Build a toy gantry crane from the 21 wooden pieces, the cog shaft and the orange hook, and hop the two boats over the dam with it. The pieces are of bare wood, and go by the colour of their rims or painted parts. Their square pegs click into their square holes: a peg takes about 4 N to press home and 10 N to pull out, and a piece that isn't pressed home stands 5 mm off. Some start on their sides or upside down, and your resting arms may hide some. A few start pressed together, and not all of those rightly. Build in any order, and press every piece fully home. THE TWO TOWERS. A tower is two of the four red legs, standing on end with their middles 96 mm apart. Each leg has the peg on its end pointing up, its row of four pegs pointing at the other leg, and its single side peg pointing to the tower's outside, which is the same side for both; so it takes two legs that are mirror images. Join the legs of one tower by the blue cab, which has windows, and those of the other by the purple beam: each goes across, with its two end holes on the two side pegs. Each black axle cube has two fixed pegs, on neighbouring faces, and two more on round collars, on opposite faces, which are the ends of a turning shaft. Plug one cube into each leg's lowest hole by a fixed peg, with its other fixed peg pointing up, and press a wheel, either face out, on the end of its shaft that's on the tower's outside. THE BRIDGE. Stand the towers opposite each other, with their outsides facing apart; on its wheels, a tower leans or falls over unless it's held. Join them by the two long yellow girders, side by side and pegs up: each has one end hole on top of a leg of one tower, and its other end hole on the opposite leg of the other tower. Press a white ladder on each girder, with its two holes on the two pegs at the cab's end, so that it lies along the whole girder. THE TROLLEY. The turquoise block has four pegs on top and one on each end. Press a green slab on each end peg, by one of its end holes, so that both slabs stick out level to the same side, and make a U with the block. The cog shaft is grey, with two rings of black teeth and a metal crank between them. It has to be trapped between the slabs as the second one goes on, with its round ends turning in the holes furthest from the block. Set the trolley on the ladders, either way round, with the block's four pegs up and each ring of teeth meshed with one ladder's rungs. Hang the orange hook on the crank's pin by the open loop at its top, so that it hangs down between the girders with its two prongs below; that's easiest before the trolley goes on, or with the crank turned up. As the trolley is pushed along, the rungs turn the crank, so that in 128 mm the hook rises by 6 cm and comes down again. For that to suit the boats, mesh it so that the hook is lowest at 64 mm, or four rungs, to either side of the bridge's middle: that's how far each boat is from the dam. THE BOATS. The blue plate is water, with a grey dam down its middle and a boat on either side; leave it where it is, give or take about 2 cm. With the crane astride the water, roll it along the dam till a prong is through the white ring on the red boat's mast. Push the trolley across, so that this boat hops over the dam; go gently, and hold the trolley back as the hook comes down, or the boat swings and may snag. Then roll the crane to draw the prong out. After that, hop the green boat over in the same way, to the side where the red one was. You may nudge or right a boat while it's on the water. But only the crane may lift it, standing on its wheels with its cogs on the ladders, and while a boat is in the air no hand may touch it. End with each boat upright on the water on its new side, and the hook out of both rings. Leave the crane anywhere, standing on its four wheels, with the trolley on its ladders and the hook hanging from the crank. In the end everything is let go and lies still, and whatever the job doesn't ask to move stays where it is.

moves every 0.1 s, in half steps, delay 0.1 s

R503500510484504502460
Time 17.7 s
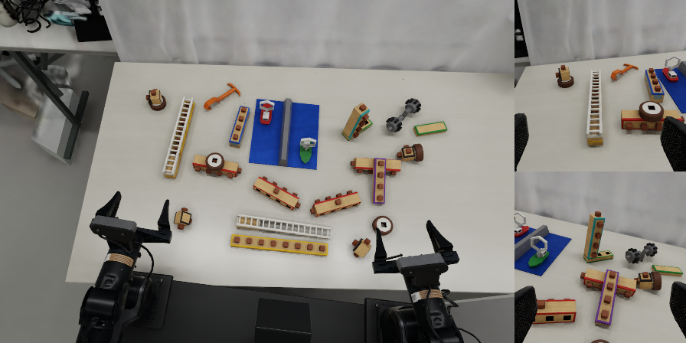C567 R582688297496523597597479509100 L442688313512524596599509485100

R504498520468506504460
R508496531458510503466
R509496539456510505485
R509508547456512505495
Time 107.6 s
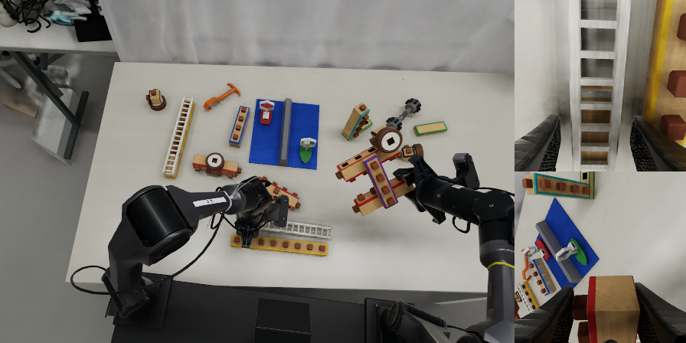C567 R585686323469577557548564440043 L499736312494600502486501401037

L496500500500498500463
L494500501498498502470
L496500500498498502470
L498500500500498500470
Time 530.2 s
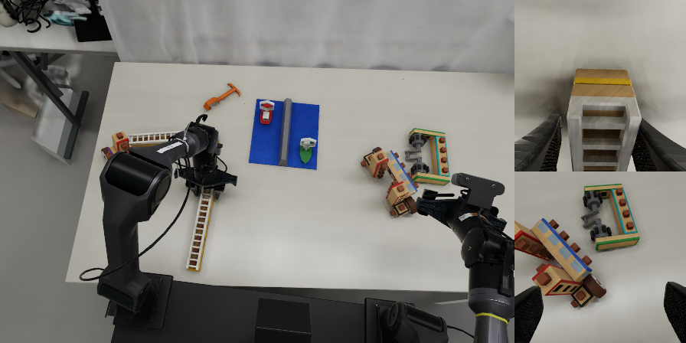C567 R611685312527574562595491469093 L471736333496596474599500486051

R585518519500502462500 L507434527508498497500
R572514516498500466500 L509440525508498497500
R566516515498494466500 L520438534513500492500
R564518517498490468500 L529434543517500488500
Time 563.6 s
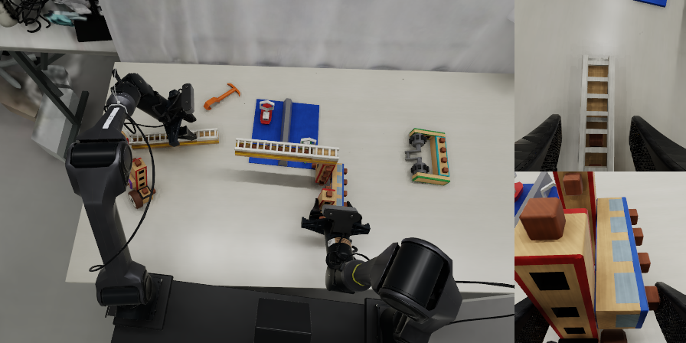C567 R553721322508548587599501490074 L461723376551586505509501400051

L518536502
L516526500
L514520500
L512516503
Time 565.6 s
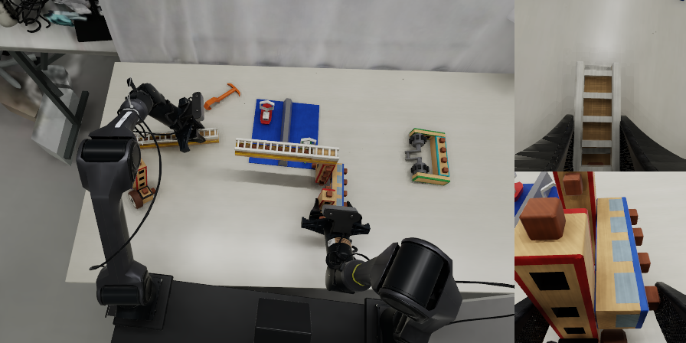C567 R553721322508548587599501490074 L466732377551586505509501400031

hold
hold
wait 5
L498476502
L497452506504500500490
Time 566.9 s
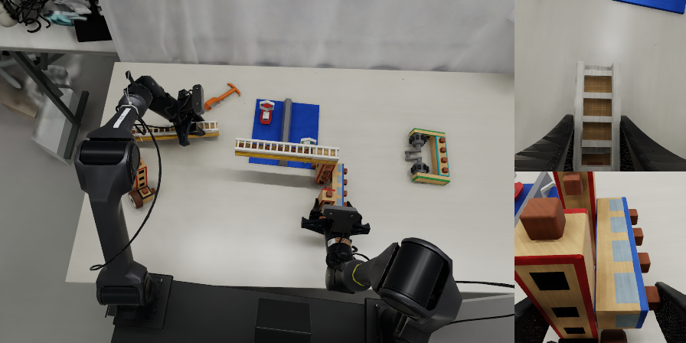C567 R553721322508548587599501490074 L466724380549586510508507401031

L513356559538500496490
L528356549536502496490
L551382526526504495490
L567408506515506494490
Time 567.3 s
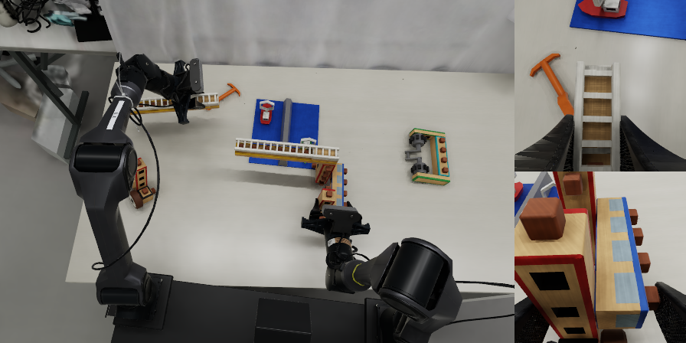C567 R553721322508548587599501490074 L470702391550582528508528404031

L576428493509506495490
L551448492506504495490
L551450490506504495490
L557446487506504495490
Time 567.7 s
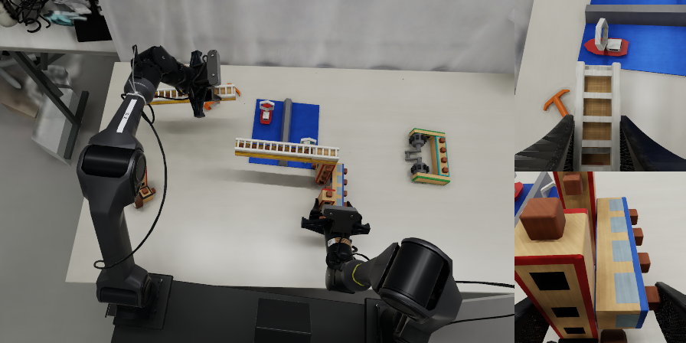C567 R553721322508548587599501490074 L481697389552581528505529405031

L567440484506504495490
L553446488506504495490
L553444484505502493490
L556444481505502493490
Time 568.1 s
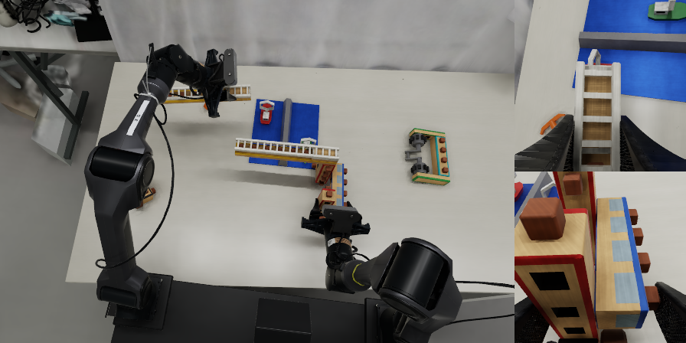C567 R553721322508548587599501490074 L490693387553580527503530405031

L564440479505504493490
L551446484507504493490
L550444480505504493490
L554442476505504493490
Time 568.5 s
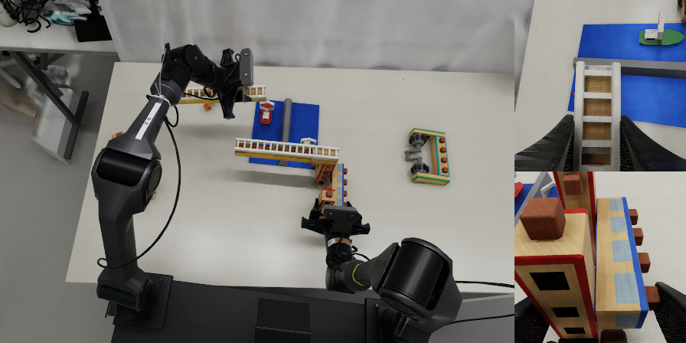C567 R553721322508548587599501490074 L501688383555579526502530405031

L563436471505504491490
L548446476505502493490
L547444474505502491490
L551442470505502491490
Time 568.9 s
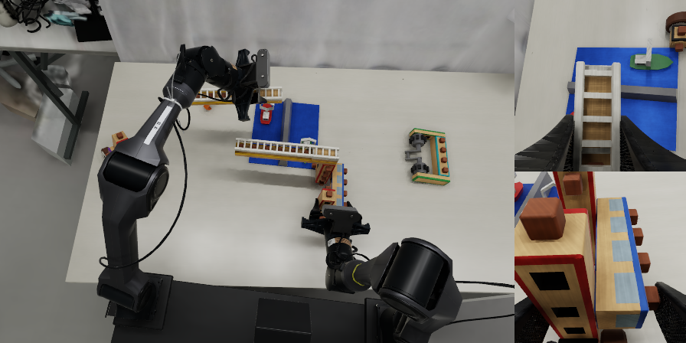C567 R553721322508548587599501490074 L510684378557578525500530405031

L560436465505504491490
L545444475505504491490
L545444471505504491490
L546442465505504491490
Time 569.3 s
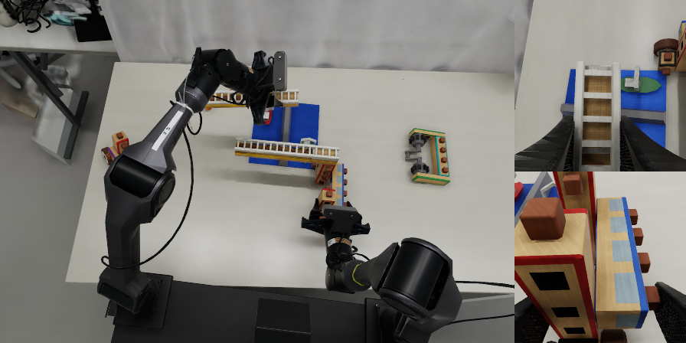C567 R553721322508548587599501490074 L520679373560577523499530405031

L556436457505502489490
L543442467505502491490
L541440467505502489490
L544440463505502489490
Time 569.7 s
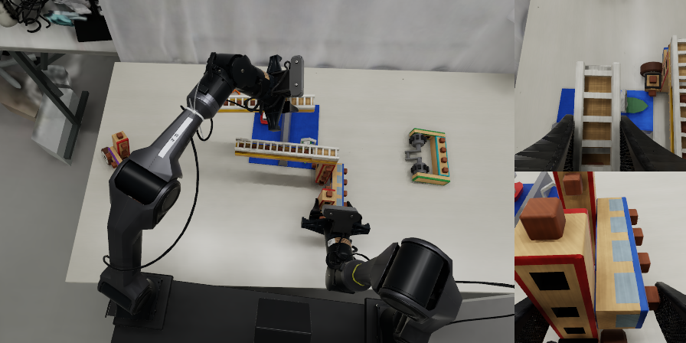C567 R553721322508548587599501490074 L528675366562575522497530405031

L549434456503504490490
L538442465505504489490
L536442462503504490490
L539444455503504490490
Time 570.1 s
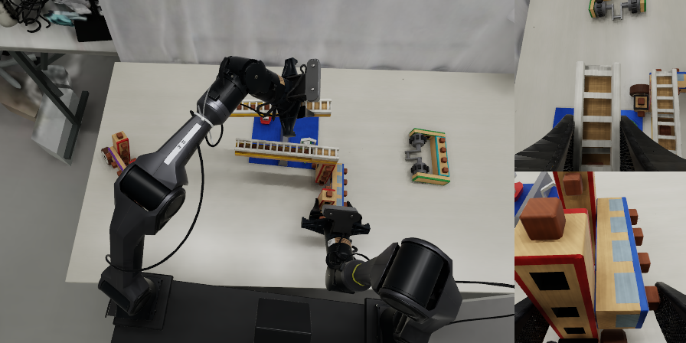C567 R553721322508548587599501490074 L535670360565574520496530405031

L546436448503502488490
L534442460503502490490
L533440458503502488490
L535438454503504488490
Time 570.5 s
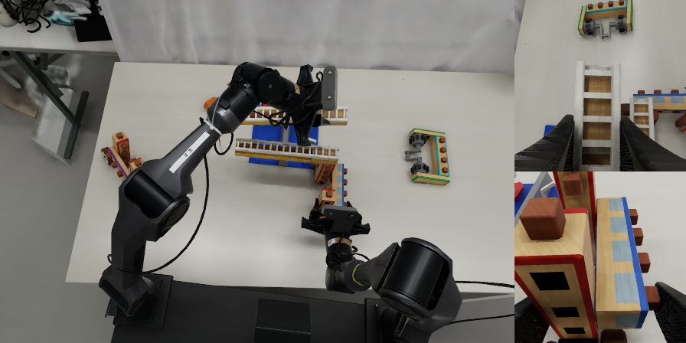C567 R553721322508548587599501490074 L543666352567572518495529404031

L538434445503504488490
L529442456503504488490
L527446451501504490490
L528448444499504490490
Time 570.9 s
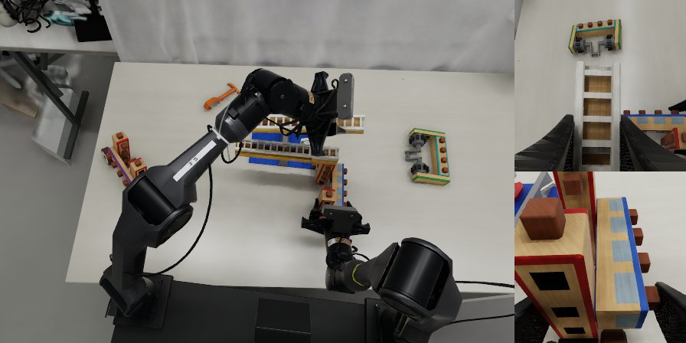C567 R553721322508548587599501490074 L549662344570570516493529404031

L533446434497504490490
L517480438492502497490
L498514450489502505490
L484542464485500512490
